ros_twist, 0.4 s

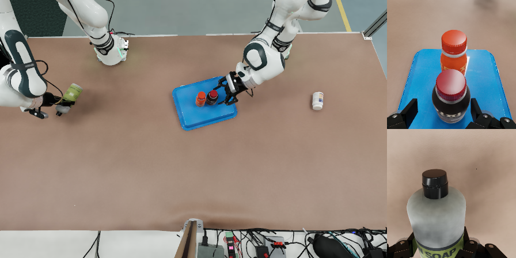R 352 -700 71, -39 21 -90, -39 -92 -5, 61. L 363 136 131, 7 -71 -70, -93 -30 21, 78. Camera 864 33 1038, -33 -2 -94, 0 100 -2

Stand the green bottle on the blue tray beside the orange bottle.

right_twist: {linear: {x: 0.008, y: 0.137, z: 0.097}, angular: {x: 0.29, y: -0.21, z: 0.28}}
right_gripper: {position: 0.021}
left_twist: {linear: {x: -0.005, y: 0.117, z: 0.095}, angular: {x: 0.18, y: 0.26, z: 0.07}}
left_gripper: {position: 0.078}
